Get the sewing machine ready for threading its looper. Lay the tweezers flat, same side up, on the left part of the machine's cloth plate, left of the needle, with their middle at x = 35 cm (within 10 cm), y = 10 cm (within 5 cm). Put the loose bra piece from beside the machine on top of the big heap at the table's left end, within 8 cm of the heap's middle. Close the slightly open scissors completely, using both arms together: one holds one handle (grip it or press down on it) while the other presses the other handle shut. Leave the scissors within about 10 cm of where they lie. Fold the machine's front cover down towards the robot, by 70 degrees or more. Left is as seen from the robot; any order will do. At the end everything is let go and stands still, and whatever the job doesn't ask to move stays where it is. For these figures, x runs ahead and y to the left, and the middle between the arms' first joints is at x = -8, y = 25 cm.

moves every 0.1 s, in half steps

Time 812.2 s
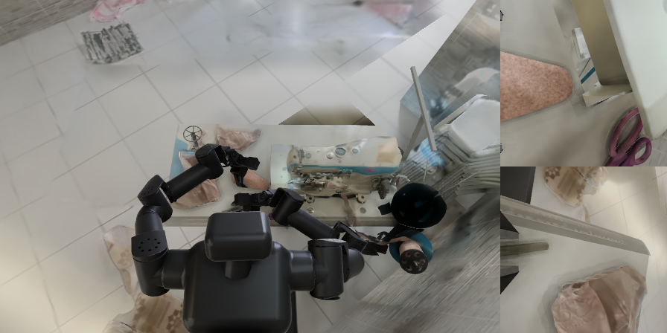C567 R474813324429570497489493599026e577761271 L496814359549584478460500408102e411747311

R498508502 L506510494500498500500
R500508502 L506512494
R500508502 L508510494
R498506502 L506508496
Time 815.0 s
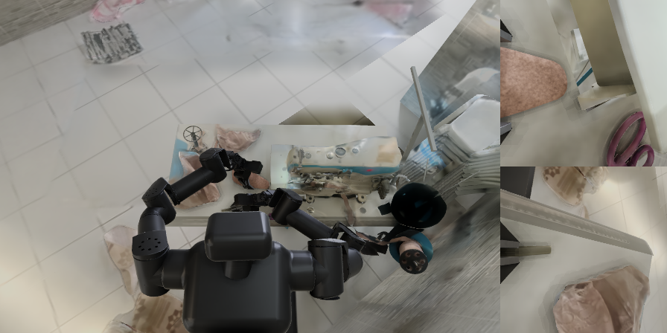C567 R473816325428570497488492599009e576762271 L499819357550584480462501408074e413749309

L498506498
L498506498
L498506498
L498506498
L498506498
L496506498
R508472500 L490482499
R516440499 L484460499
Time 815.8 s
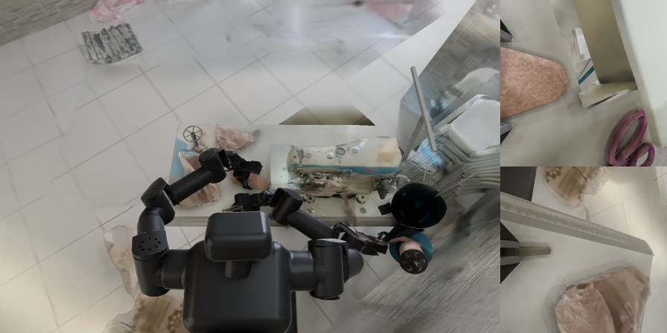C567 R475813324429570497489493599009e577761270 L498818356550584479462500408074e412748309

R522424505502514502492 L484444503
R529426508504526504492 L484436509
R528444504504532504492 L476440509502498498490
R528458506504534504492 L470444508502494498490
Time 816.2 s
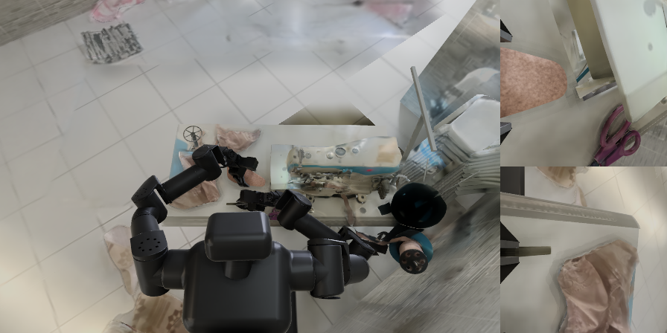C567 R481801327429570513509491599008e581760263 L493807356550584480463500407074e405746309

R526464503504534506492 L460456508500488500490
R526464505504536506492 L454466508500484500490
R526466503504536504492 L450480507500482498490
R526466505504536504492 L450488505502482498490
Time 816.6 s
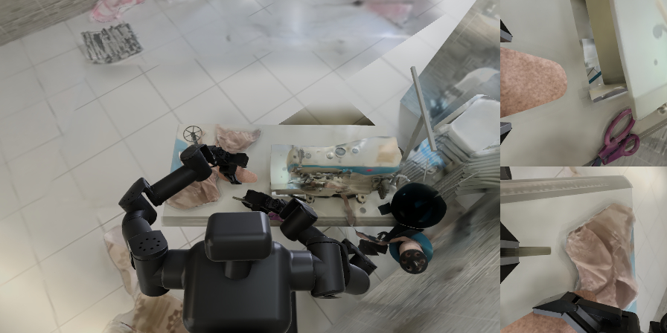C567 R488795329435568534536488593008e580761252 L484802358552584486474500403074e396744305

R524466507504536504492 L450492505500482500490
R525468511504536504492 L450490505500480500490
R525470513502536504492 L450490507500480498490
R527472515502536504492 L450492505500482498490
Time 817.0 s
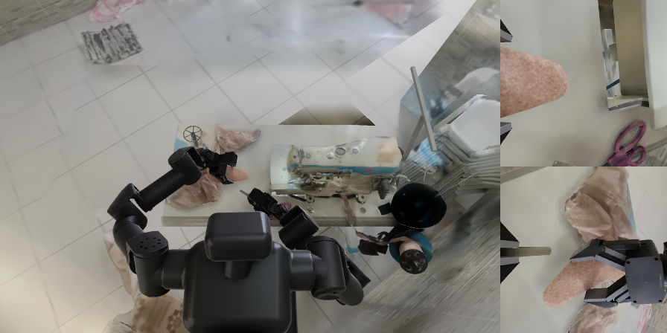C567 R494790332447566552560486579008e573764242 L473801359554584494488500401074e388743300

R527472521504536504492 L450492505500480500490
R529474522502536502492 L450492505500480500490
R527476527502536500492 L450492505502482500490
R528476531504536500492 L448492505502482500490
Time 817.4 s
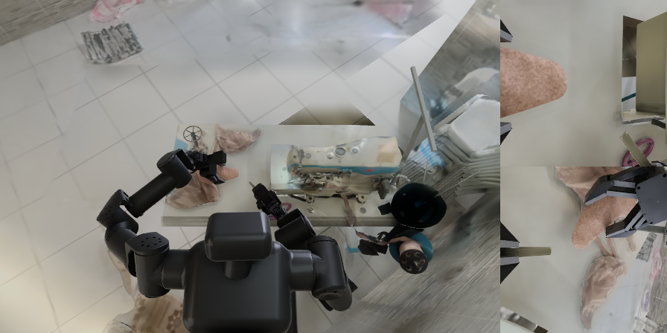C567 R502786337464566566579484559008e562767238 L463800360554584502502501400074e382742294

R526480533502536500492 L448492505500480500490
R528482537502536500492 L448492507500480500490
R526480541502536500492 L450490505500482498490
R528484539502536498492 L448492505500480498490
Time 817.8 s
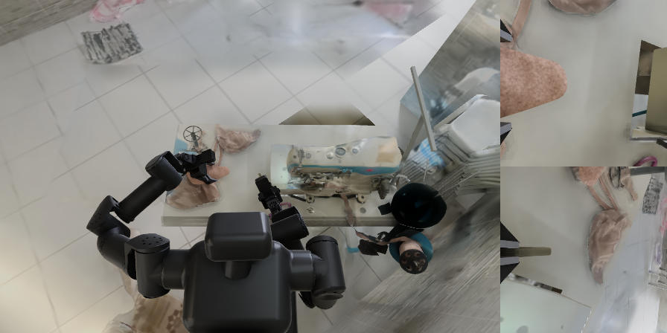C567 R509784344486566574592481535008e548770241 L452799361554584509516500401074e376740288

R528482541502536498492 L450496507500482500490
R528484539500536500492 L454500504500484500490
R528482543502536500492 L468508504502490500490
R538484542502538498492 L478514501
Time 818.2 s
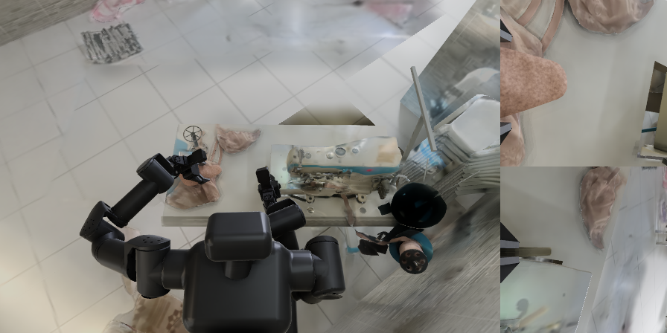C567 R513782351503566575597480513008e538771247 L444801362553584514525501403074e373739284

R549488547500542496492 L486514501
R553488551498542496492e521502583 L488510503
R551490545498538496492e516500571 L492506502500498500490
R544500538496528498492e519498555 L492506502
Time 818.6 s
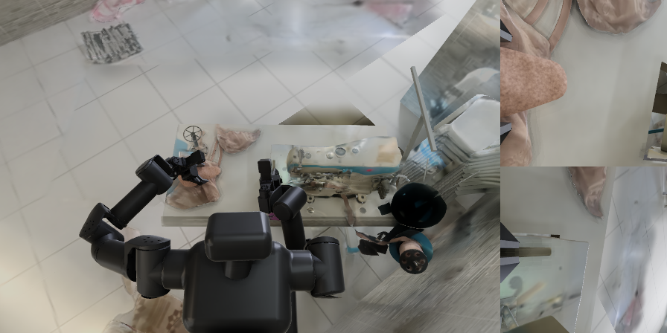C567 R519782357520566572597478493008e541772256 L442803362553584514525500403074e373739283

R526510529496514500492 L494506504
R513512519 L494506502
R505506512 L496502502
R504504508e529498514 L498502502
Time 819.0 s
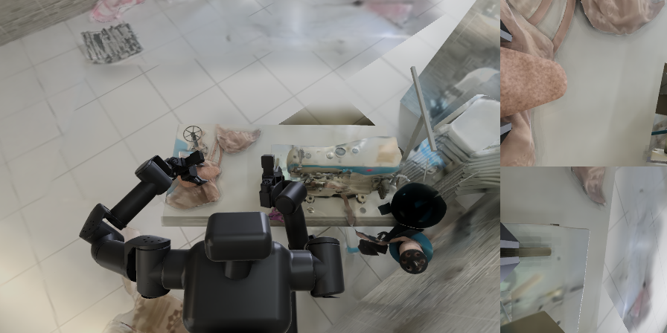C567 R522785360523568570597478489008e543772260 L441804362553584515526501403074e373739282

R502504508498500502492e535496518 L498502502
R505504510 L498502502
R505502512 L498502502
R502504508 L498502502
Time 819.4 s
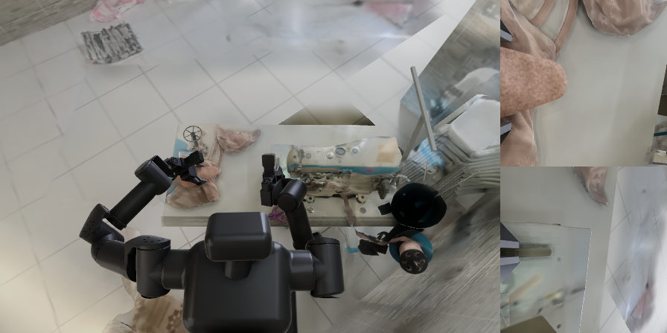C567 R523787361523569569597478490008e548771263 L441805362553584515526501403074e373740282

R502504508500502500492e529496514 L500504500
R500500506e531494518
R502498506
R498496502
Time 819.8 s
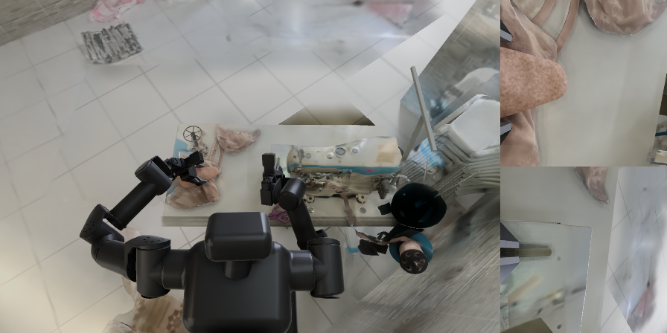C567 R523787362524569568597477489008e552770264 L440806362553584515526501403074e373740282

R498496502
R498496502
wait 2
R500498502500500500516 L500498502500500500522
R500498502500500500516 L500498500500500500522
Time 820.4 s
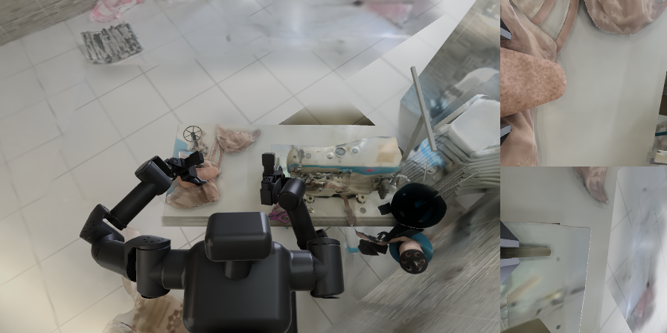C567 R523787362524569568597478489015e552770265 L441806362553584515526501403084e373740282

R500500500500500500513 L498498500500500500517
L498500500500500500505
L498500500
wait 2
R497482488506498500500 L492480498
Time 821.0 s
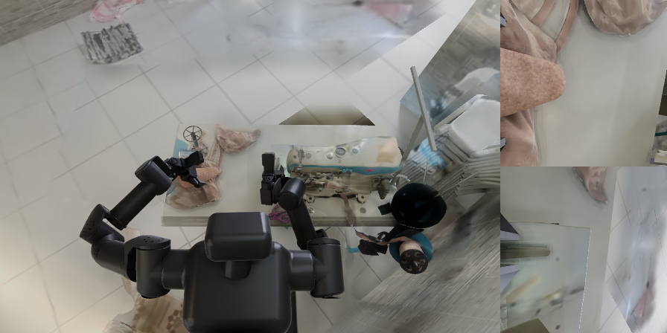C567 R523786362524568569597478489023e552770264 L440805362553584515526501403095e372739282

R495464474512496499500 L484460497
R492456468514496499500 L482452497
R492458466514496497500 L482452495
R495476480508498500500 L490470497
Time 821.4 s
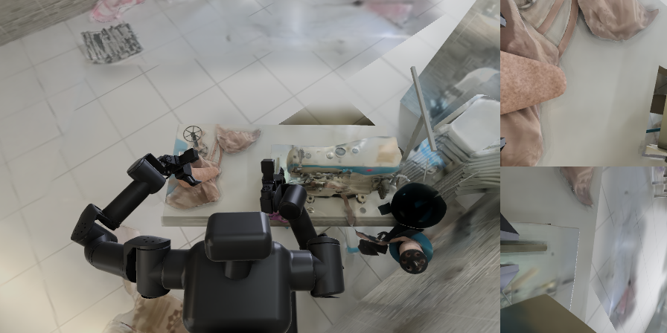C567 R522778357523561576597478489023e555771260 L437796361552584515526501403095e369735281

R498494492 L498490500
hold
hold
hold
R503502476500498500476 L529500484500498498460
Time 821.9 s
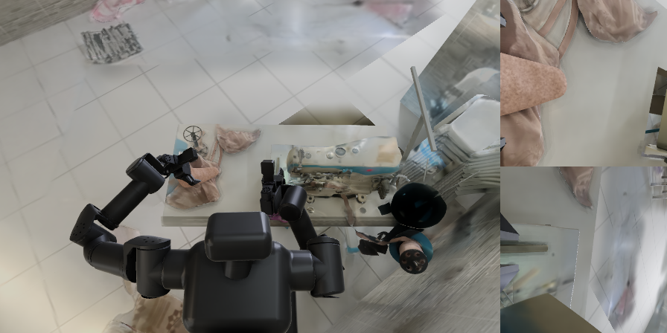C567 R522778355522561576597478489018e556770258 L437796361552584515527501404090e369735280

R503502454502496502476 L555498471502496496460
R505506442502494502488 L568498462502496492460
R502506460 L545498474500496494460
R502504460500496500500e515492453 L545498474502496496460
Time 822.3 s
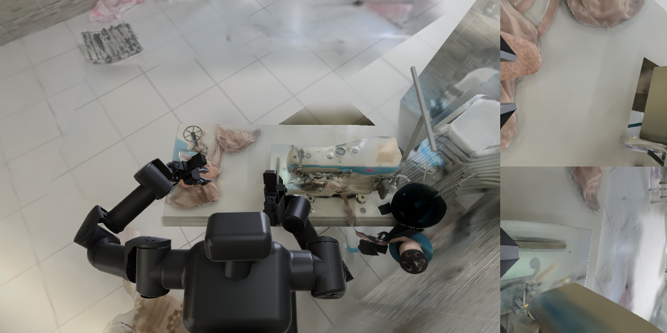C567 R522778346519560577597479492000e562769249 L448795356555582518530501405032e371739279

R503502450502494502500e523486439 L555498473504496496460
R505506440502494504500 L568500462502496492475
R502506460 L545500474500496494492
R502506458500494500500 L545500474500498496500
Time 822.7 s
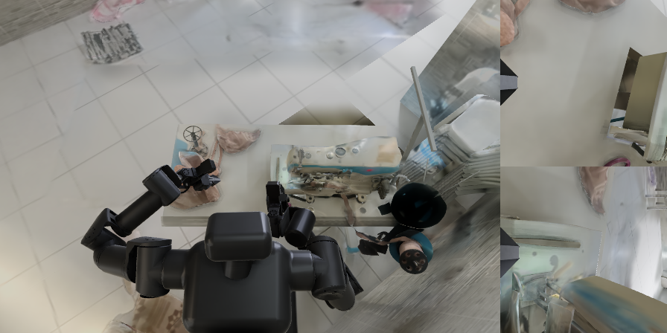C567 R524778337516559579598481494000e568765238 L458795350557580521533501406000e374744277

R503504450502494502500 L557502475502496496500
R503508440500494502500e543460436 L570502466502496494500
R500506458e524474455 L547504475
R500506456498496502500 L547506477500500496500
